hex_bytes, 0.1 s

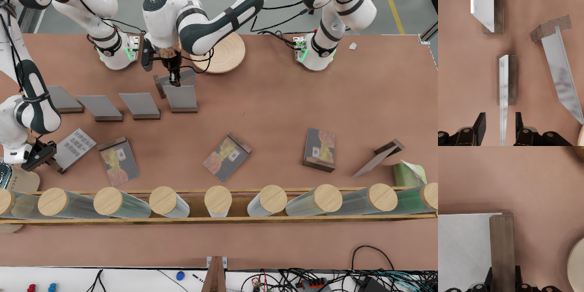R -747 1004 308, -8 99 -10, -64 -13 -76, 24. L -169 811 590, 1 100 1, -2 0 100, 36. Camera 1046, 0 94 35, 100 0 0

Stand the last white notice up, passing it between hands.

8078027D1800800800FFE8077FD7D07F68207E7927
